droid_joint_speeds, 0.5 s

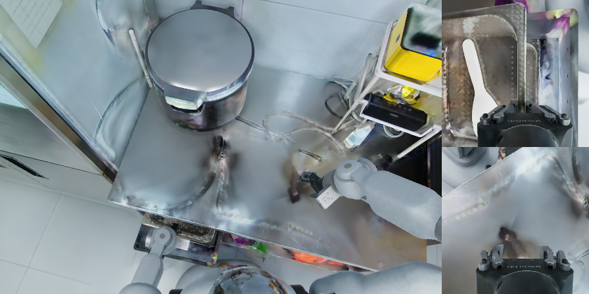R joints -84 -53 26 128 26 8 -26, 353 -271 750, 21 17 -96, 74 61 27, 63. L joints 92 -70 -18 -104 77 3 60, 279 211 361, 27 -8 -96, -92 27 -28, 12. Camera 65 41 1821, 39 -2 -92, -3 -100 1

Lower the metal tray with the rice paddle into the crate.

[0.00, 0.00, 0.00, 0.00, 0.00, 0.00, 0.00, 0.37, -0.02, -0.01, 0.02, 0.14, -0.01, -0.03, -0.14, 1.00]
